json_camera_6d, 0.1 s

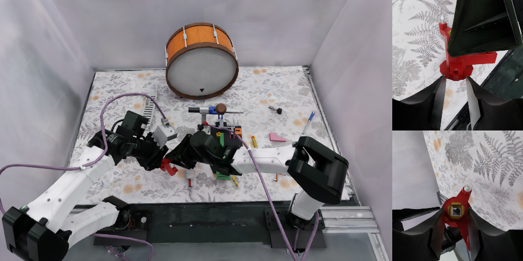R -90 98 805, -73 -7 68, 52 58 62, 28. L -137 108 774, 48 23 84, 57 65 -50, 29. Camera 853, -2 -51 -86
{"right": {"position": [-0.090, 0.098, 0.805], "rotation": [0.442, -0.808, 0.388, 0.520, 0.584, 0.623], "gripper": 0.028}, "left": {"position": [-0.137, 0.108, 0.774], "rotation": [0.665, -0.724, -0.182, 0.569, 0.649, -0.504], "gripper": 0.029}}

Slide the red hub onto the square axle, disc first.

{"right": {"position": [-0.090, 0.098, 0.805], "rotation": [0.442, -0.808, 0.388, 0.521, 0.584, 0.623], "gripper": 0.000}, "left": {"position": [-0.147, 0.094, 0.744], "rotation": [0.663, -0.716, -0.219, 0.553, 0.665, -0.501], "gripper": 0.029}}
